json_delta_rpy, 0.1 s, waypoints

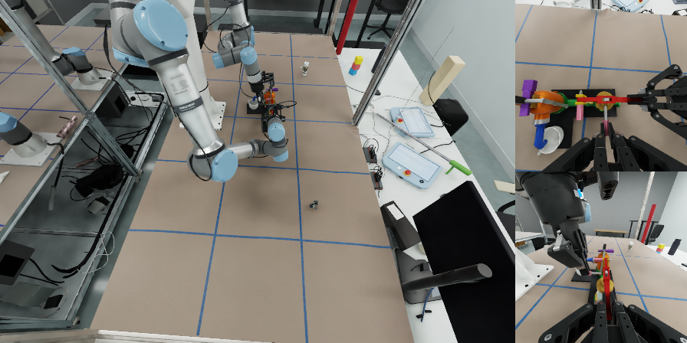R 447 -136 146, -3 89 -46, 100 5 4, 12. L 387 -74 166, 26 2 -97, 7 -100 0, 11. Camera 402 -1118 1009, -2 56 -83, 100 6 1

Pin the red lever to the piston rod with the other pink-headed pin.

{"right": {"position": {"x": -0.3, "y": 0.2, "z": 0.1}, "rotation": {"roll": -0.5, "pitch": 0.1, "yaw": 0.0}, "grip": 0.00}, "left": {"position": {"x": 8.1, "y": -1.2, "z": 0.8}, "grip": 0.00}}
